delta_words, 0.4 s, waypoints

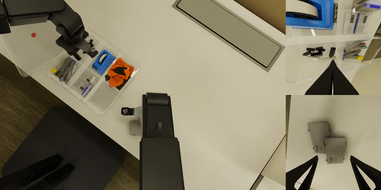R 33 787 11, 0 99 -16, 3 16 99, 84. L -266 766 273, -20 96 -16, -57 -25 -78, 0. Camera 832, 0 99 12, 100 0 0

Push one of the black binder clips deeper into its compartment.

R right 0 cw 1 open 1 L left 7 down 25 near 6 cw 1
